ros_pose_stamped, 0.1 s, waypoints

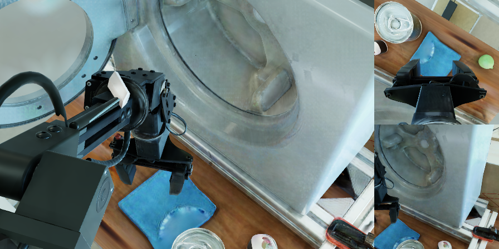R 186 98 122, -8 -9 -99, -51 86 -3, 50. Camera 8 -135 680, 40 38 -83, 70 -72 0
pose: {position: {x: 0.1855, y: 0.0982, z: 0.1222}, orientation: {x: 0.264, y: -0.963, z: 0.032, w: 0.052}}
gripper: {position: 0.0498}

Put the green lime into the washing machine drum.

pose: {position: {x: 0.1721, y: 0.1408, z: 0.1122}, orientation: {x: 0.385, y: -0.922, z: 0.022, w: 0.030}}
